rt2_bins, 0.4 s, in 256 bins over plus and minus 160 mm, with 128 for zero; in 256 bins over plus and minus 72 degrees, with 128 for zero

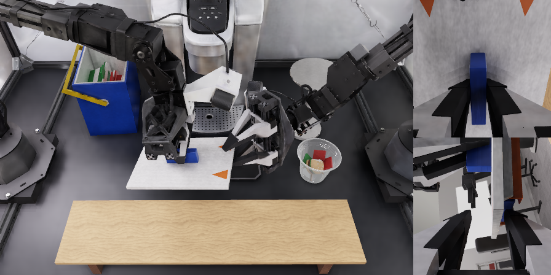R -118 -38 213, -51 86 -5, -15 -15 -98, 29. L -113 53 207, -15 -17 -97, -98 16 12, 12. Camera -497 0 668, 68 1 -74, 0 -100 -1

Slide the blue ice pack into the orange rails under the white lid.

0 126 115 130 128 128 128 130 126 129 129 128 128 128 255
